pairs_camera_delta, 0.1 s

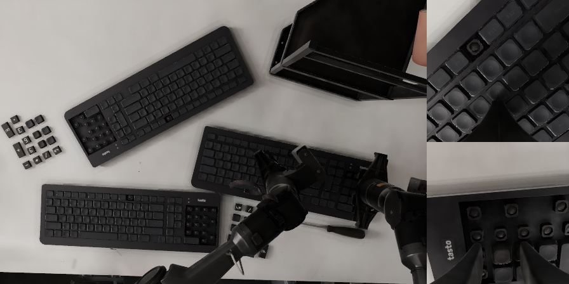R 337 101 854, 1 -6 100, -23 97 6, 33. L 151 75 856, 12 -18 98, 58 81 7, 0. Camera 872, -2 10 -99

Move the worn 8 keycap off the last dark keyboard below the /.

R: position x=+0 y=+0 z=+0 rotation rx=+0.1 ry=+0.0 rz=+0.0 grip=-33 | L: position x=-10 y=+5 z=+28 rotation rx=-2.2 ry=-3.0 rz=-0.2
